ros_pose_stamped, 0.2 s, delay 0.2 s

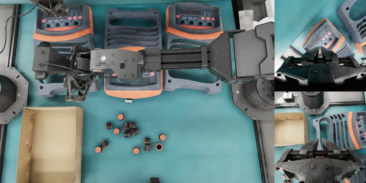R 30 189 112, 3 59 -80, 100 -5 0, 12. L 254 245 122, 5 -3 -100, -66 -75 -1, 0. Camera -128 -12 675, 20 -2 -98, -2 -100 1
right_pose: {position: {x: 0.0300, y: 0.1886, z: 0.1119}, orientation: {x: -0.688, y: -0.654, z: -0.229, w: 0.214}}
right_gripper: {position: 0.0122}
left_pose: {position: {x: 0.2544, y: 0.2445, z: 0.1224}, orientation: {x: 0.936, y: -0.350, z: 0.028, w: 0.007}}
left_gripper: {position: 0.0000}

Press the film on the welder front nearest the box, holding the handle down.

right_pose: {position: {x: 0.0303, y: 0.1872, z: 0.1074}, orientation: {x: -0.691, y: -0.654, z: -0.225, w: 0.211}}
right_gripper: {position: 0.0115}
left_pose: {position: {x: 0.2529, y: 0.2457, z: 0.1204}, orientation: {x: 0.938, y: -0.347, z: 0.024, w: 0.007}}
